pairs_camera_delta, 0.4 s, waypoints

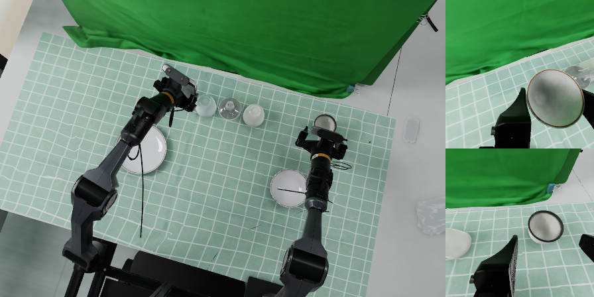R 319 -43 1217, 24 -58 78, 95 31 -6, 99. L -119 -186 1199, 36 -36 86, 82 56 -11, 72. Camera 1299, 0 -19 -98

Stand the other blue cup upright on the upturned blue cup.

R: position x=+6 y=+6 z=+7 rotation rx=-1.7 ry=-0.3 rz=+0.8 grip=+1 | L: position x=+59 y=+12 z=-8 rotation rx=+1.8 ry=+1.9 rz=+5.0 grip=-41
